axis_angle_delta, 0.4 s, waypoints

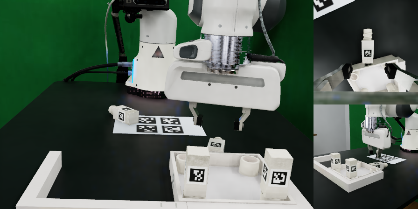R 485 70 82, 0 1 -100, 33 94 1, 58. Camera 1087 -109 289, -95 10 -28, 9 99 5

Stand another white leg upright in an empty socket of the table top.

position: 0.0 0.1 -6.0; gripper: 5.9
